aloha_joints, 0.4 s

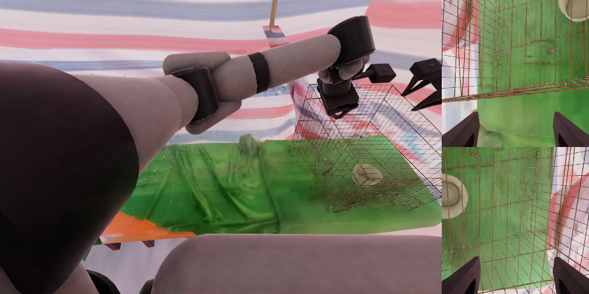R joints -43 82 -22 -80 7 -21 -80, 514 -482 465, 26 20 -95, 96 5 28, 53. L joints -66 -11 -56 -84 16 66 -36, 501 -267 445, 26 -48 -84, -96 -3 -28, 54. Torso joints 360. Base. Camera 64 62 735, 69 0 -72, 0 -100 1
[-1.161, -0.190, -0.970, -1.461, 0.271, 1.152, -0.627, 0.60, -0.743, 1.430, -0.389, -1.400, 0.128, -0.370, -1.398, 0.59, 0.360, 0.000, 0.000, 0.000]

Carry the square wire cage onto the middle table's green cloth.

[-1.160, -0.190, -0.970, -1.461, 0.271, 1.152, -0.627, 0.60, -0.743, 1.430, -0.389, -1.400, 0.128, -0.370, -1.398, 0.59, 0.360, -0.005, -0.019, -0.015]
